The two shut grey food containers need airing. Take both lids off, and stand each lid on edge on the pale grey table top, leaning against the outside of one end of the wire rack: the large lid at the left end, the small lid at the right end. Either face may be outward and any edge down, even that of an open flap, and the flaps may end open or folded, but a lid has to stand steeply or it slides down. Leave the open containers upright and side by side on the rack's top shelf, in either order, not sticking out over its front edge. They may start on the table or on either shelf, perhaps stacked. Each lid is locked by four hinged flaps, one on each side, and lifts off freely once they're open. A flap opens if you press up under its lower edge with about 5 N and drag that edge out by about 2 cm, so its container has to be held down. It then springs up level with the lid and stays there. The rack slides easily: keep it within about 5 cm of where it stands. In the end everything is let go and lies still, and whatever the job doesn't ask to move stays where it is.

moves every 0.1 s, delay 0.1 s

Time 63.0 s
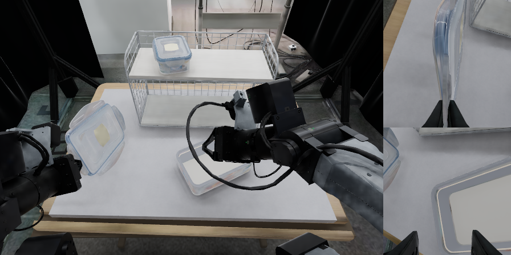C548 R513604329447571546585547524046 L438605319506564576596476512006

R500502498 L498490502503500501496
R500502499 L499490502503500501496
R500502499 L499490502503500502496
R500502499 L499490502503500502496
R500502499 L498490502503500502496
R500502499 L498490502
R500502499 L498490503503500501496
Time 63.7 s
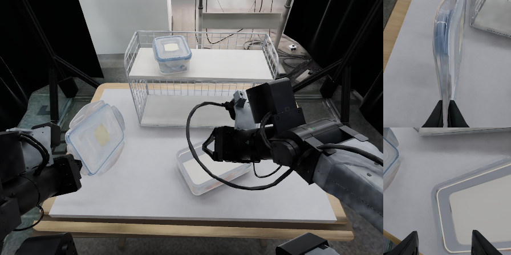C548 R513604329447571546585547524046 L438605319506564576596477512006

R500502499 L499490502503500501496
R498503499501499499500 L488491519505500512496
R496503499503499497500 L478491535507500522496
R494502500504499496500 L477500550506501528496
R495501502505499495500 L481511555504502530496
R496501503506500495500 L493516558505503528496
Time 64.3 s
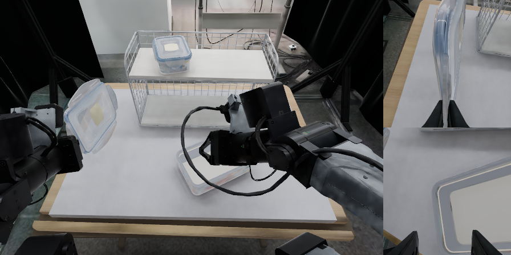C548 R511606328448572546585544528046 L434601333497554584599492509006

R497502503506500495500 L501519557506503526496
R497503502505501495500 L511521552507503522496
R497502503505501495500 L516521548508502518496
R496501503505501495500 L520519542509498513496
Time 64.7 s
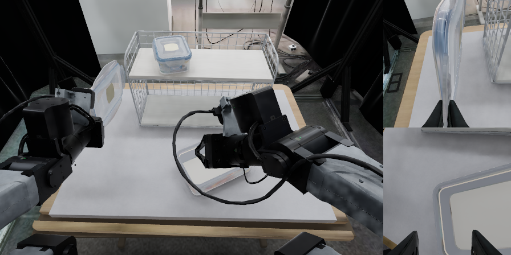C548 R509607328450572549587538532046 L437605355492541591599514503006

R497502504505501495500 L522518539510494509496
R497503503505501495500 L519520523507493506496
R497503503505501495500 L515525510502493504496
R496503503505500494500 L505514503500494503496
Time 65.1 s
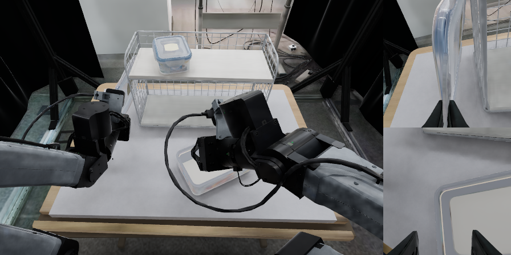C548 R507607328453571552588532536046 L448613368488529595597522505005

R497503504505500494500 L500507500500495502496
R497503504505500494500 L498500500501497501496
R497502504506500494500
R496502503506500494500
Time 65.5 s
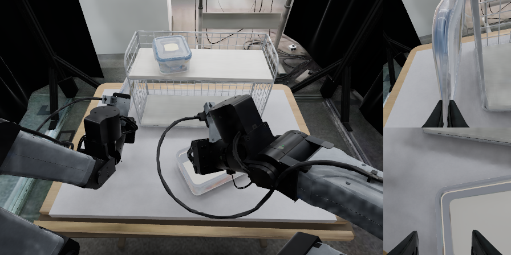C548 R504608328456571554589526538046 L448615368486530594597524507005

R496502503506500494500
R497502503506500494500
R497502504506500494500
R497502504506500494500
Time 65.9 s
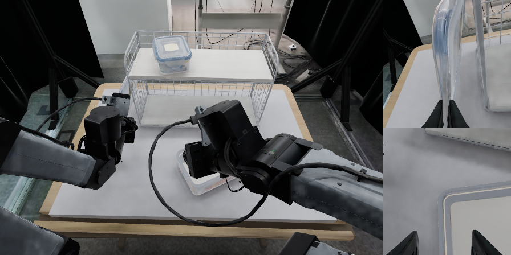C548 R502609328458571557589520541046 L448615368485529594597524508005

R497502503506500494500
R497502503506500494500
R497502503506500494500
R497502503506500493500
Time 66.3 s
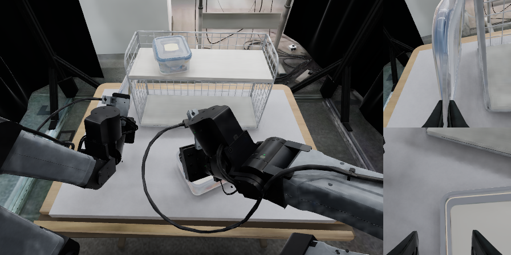C548 R500610328460570560589514543046 L448615368484529594597524509005

R497502503506500493500
R496501503506500494500
R496500504506501494500
R496500504506501494500
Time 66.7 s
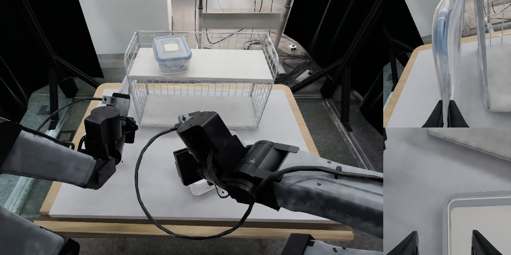C548 R498611327464569563589506545046 L448615368484529594597524509005

R496499504506501494500
R498496505506501496500
R500495505504501498500
R501494505503501499500
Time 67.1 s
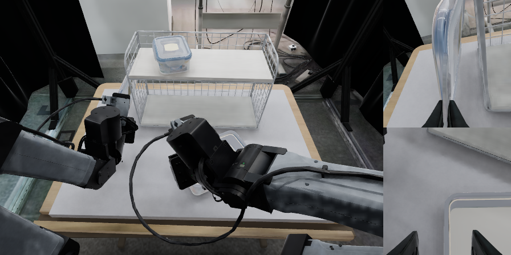C548 R497612327466569565589501546046 L448615368484529594597524509005

R500495504
R500495504
R499495504
R499495504
R499495504
R499495504
R499495504
R499494503
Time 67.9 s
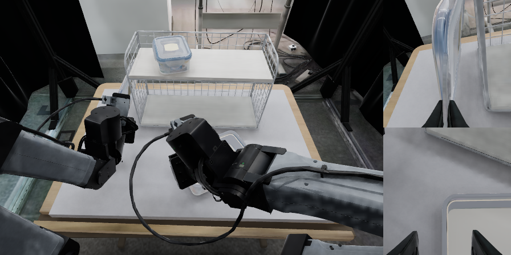C548 R497612327467568565589499545046 L448615368484529594597524509005

R499494503
R499494503
R499494503
R499494503
R499494503
R498495503
R498495502
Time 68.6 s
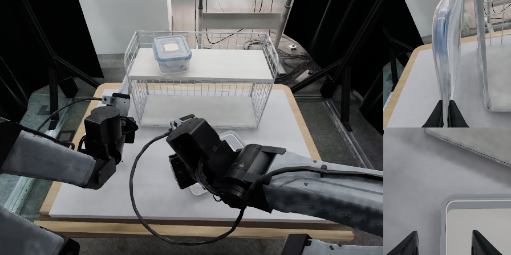C548 R497612327468568566589499545046 L448615368484529594597524509005

R498495502
R498495502
R498495502
R498495502
R498495502
R498496501
R499498501
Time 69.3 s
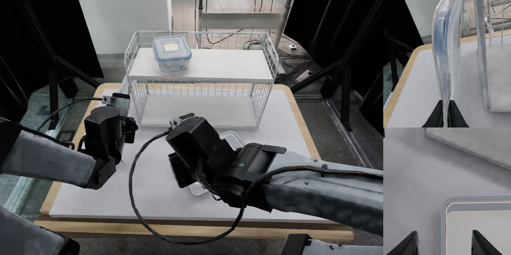C548 R497611328467568566589499545046 L448615368484529594597524509005

hold
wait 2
R497514504 L502503500
R495529507501500501500 L503507499
R500532502 L502507499
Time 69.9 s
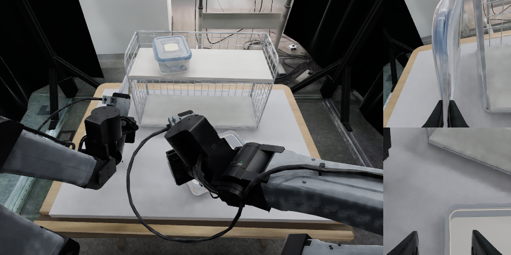C548 R494610330464564568589501545046 L448615368485528595597524509005

R508548496495500494500 L500510497
R506550498496501496500 L500511497499498500496
R508553497496501496500 L501514496
R512554494495501494500 L501516495498498500496
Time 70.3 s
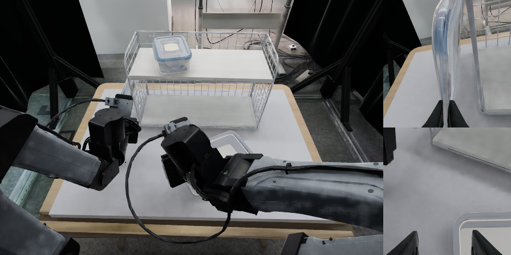C548 R491619332463562569589502546046 L450616369485527595597522509005

R513538493496500495500 L500513494
R513526493496501495500 L499511494497499501496
R512517494496501496500 L498508494497500502526
R511515495497501497500 L497508494497500502526
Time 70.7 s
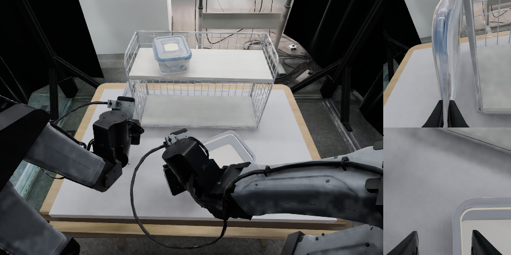C548 R491626332464564568589501546046 L450618369484527595597521510009

R511515495497501497500 L497508494497500502517
R511515495497501497500 L497508494497500502500
R511515495497501497500 L497508494497500502500
R511515494497501497500 L497508494497500502500
R511515494497501497500 L499504487498500502500
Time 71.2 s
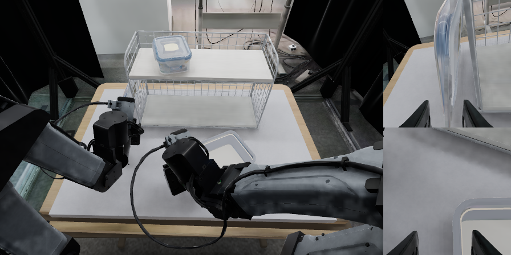C548 R491626332464564568589501546045 L450619368484528595597522510030

R511515495497501497500 L501498481
R511515495497501497500 L502490477499499501500
R511515494497501497500 L500484478499498500500
R511516494497501497500 L498486485501497499500
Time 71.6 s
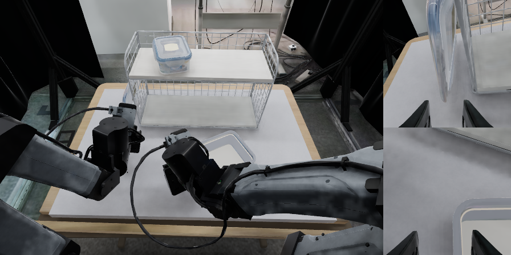C548 R491626332464564568589501546045 L452619362486532594597524507030

R511516494497501497500 L497487488499497498500
R512516494497501496500 L496492488495497498500
R512516494496501496500 L497487490495498497500
R512516494496500496500 L499483498500498496500
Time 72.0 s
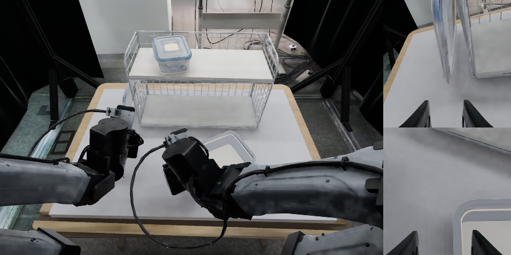C548 R491626332464563569589501546045 L451618355484540590596526505030

R512516494496501496500 L502480502502498495500
R511516494496501497500 L503481502500498496500
R511516494496500497500 L503481500499499496500
R511516494496500496500 L503478501500499495500
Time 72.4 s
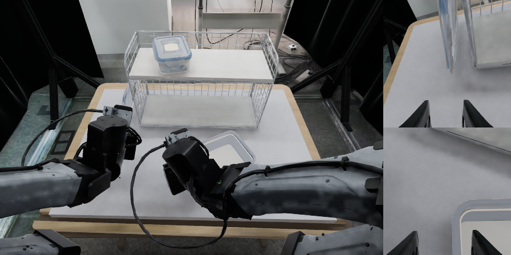C548 R492626332464563569589501545045 L450617353484545588597526505030

R511516493496500496500 L503478501500499495500
R510516493496500497500 L504481503502499495500
R510516493497500497500 L505483506503499495500
R510516493496500497500 L504487506503500497500
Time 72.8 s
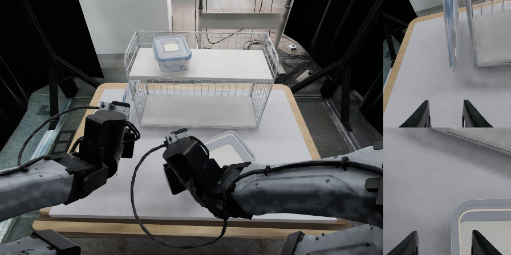C548 R492626332464563569589501545045 L450615352484547587597524505030

R510516493496500496500 L504487505503500497500
R510516493496500496500 L504488505503500497500
R510516493496500497500 L503488505503500498500
R510516493496500496500 L503488505503500498500
R510516493496500496500 L503488505503500498500
R510516493496500497500 L503488505503500498500
R510516493496500496500 L503488505503500498500
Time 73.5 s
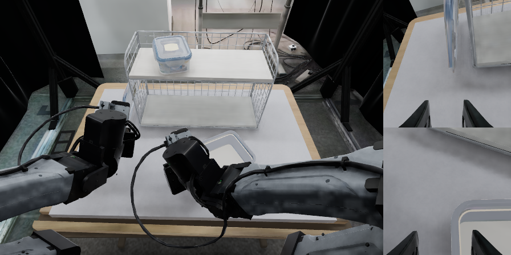C548 R492626332464563569589501545045 L450614352484547587597523506030

R510516493496500496500 L503490504502500498500
R510516493496500497500 L502493503
R510516493496500496500 L501497501
R510516493496500496500
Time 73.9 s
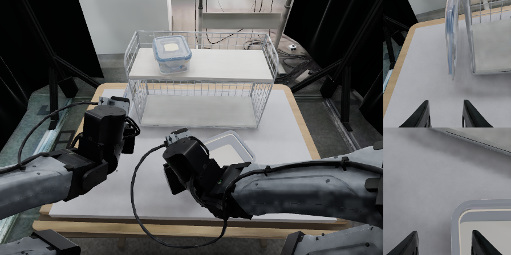C548 R492626332464563569589501545045 L451612354484545588597522506030

R510516493496500497500
R510516493496500497500
R510516493496500496500
R510516493496500496500
R510516493496500496500
R510516493496500496500
R510516493496500496500
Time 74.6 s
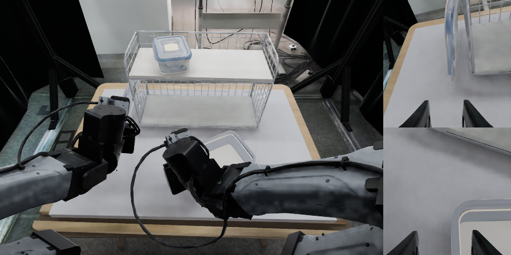C548 R492627332465564569589501545045 L451612354485545588598521506030

R509514494497500497500
R507510496
R503505498
R501503498
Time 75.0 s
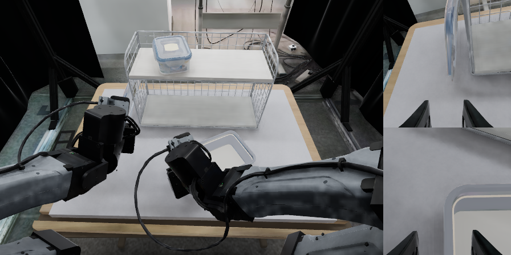C548 R494629331467566567589499545045 L451612354485546588598521506030

R501503498
R501503498
R501500500500500500460
R500497502501500501460
R499481500500500501479 L499500498496502491500
